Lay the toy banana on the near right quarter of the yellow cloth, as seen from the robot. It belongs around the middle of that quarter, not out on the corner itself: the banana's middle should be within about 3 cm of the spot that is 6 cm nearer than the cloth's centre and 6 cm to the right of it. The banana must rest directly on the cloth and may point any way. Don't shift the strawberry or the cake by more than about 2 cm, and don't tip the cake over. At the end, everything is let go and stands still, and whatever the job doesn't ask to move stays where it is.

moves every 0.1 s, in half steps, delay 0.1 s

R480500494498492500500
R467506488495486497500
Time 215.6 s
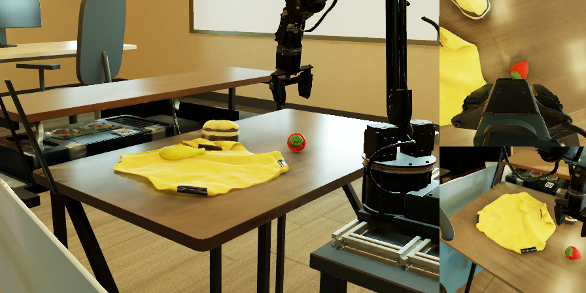C515 R539545517503598518416512448051

R439510479493474495500
R407508471491462496500
R385510461489452496500
R376518456487450494500
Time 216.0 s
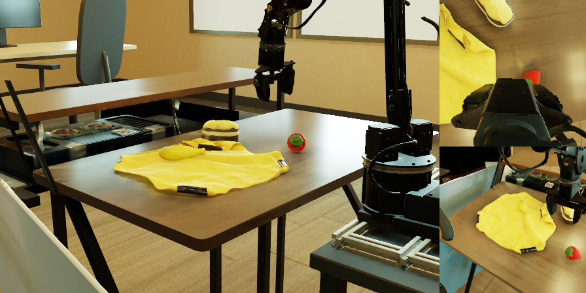C515 R524543514499598518427512432051

R373522453485450495500
R373526451485450495500
R377536450486450492500
R379546452486450492500
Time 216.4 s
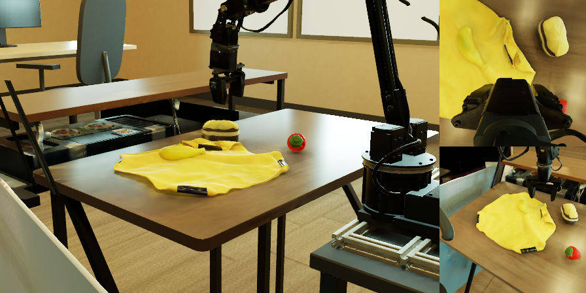C515 R501544507496599511452508413051

R402556455488456492500
R426566461490462492500
R458558473491474494500
R479550484493482493500
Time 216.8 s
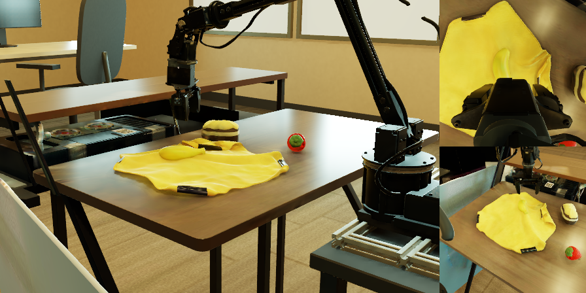C515 R485553502496600505474504404051

R492532489495490495500
R496520491497494496500
R499514492497494496500
R497512493497494496500
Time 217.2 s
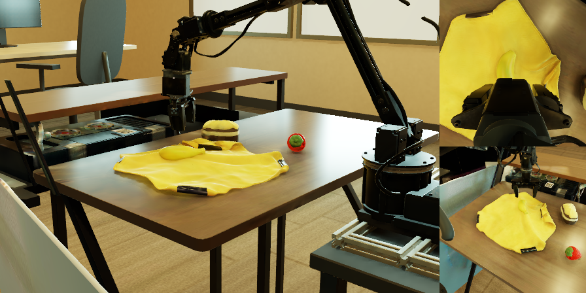C515 R485555502498600503477502403051

R496512491497496496500
R499512492
R499510492
R499506496
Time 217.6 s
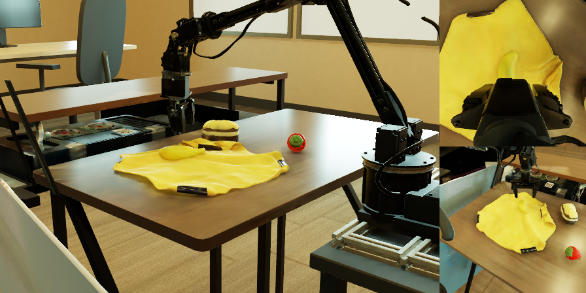C515 R485556501498600502478502403051

R500504498
hold
hold
hold
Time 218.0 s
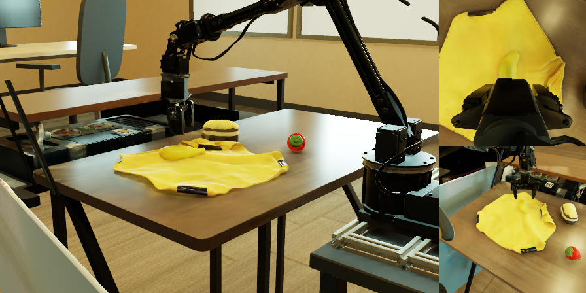C515 R485557501499600502478502402051

hold
R498516490
R497530484500498500500
R495542487
R498556488
R501552494
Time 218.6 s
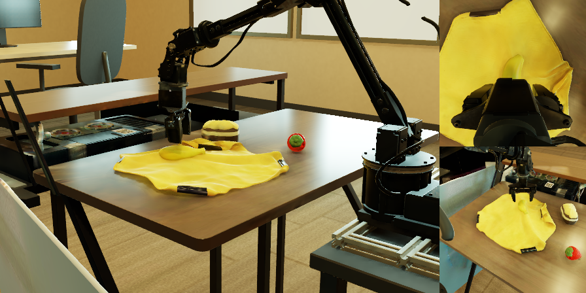C515 R483563499497600503480502402051

R503544495
R502530498
R502520498
R500510500502500500460
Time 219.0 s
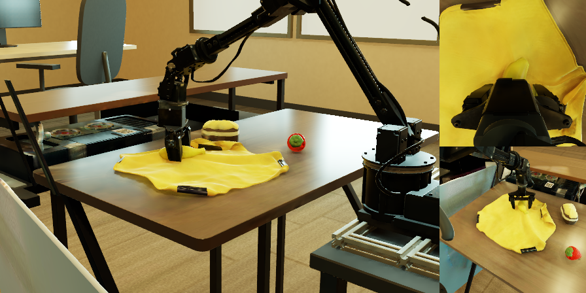C515 R483570499498600502480502402051

R502506500502500500460
R502504500500502500464
R502502500500502500470
R502502500500502498471
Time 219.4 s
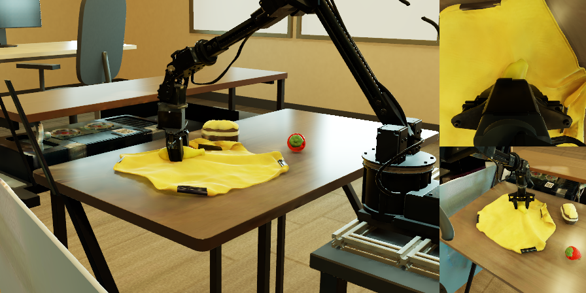C515 R483570499498600503481502402030

R502502500500502500471
R502488500
R500474500
R504452499
R510436500
R516436501
R521442502
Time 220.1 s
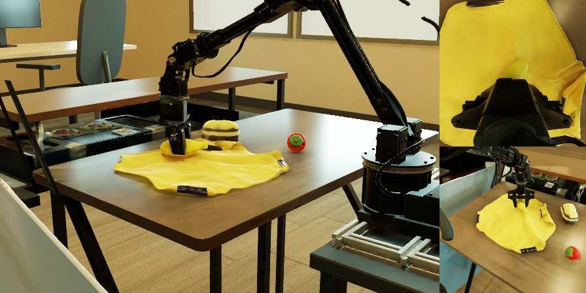C515 R484563498498600502481502402030

R517464503
R509482506
R507490507
R507492507
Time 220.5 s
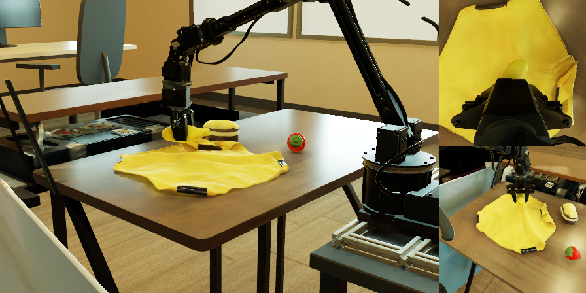C515 R485560497498600502481502402030

R509494506
R509494506
R505494505
R503494504
R503498504
hold
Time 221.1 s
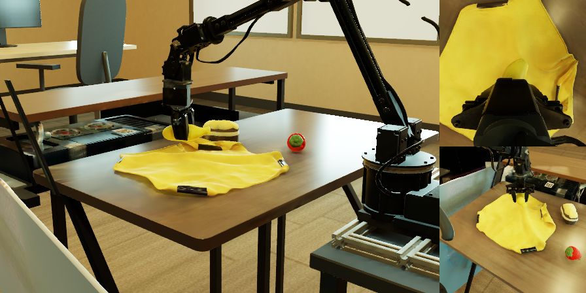C515 R486559497498600502481502402030

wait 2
R518498499
R534494496
R560492495
R583492499
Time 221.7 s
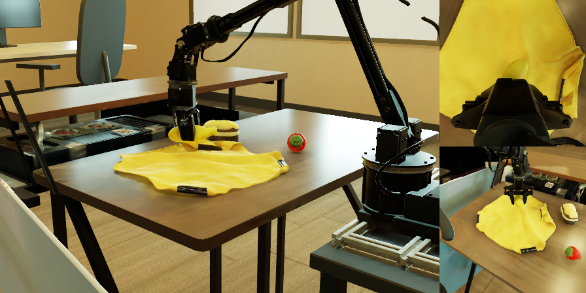C515 R492559493501600500485500401030

R600500503
R607512506502506502490
R585532506502506502490
R561546509502506502490
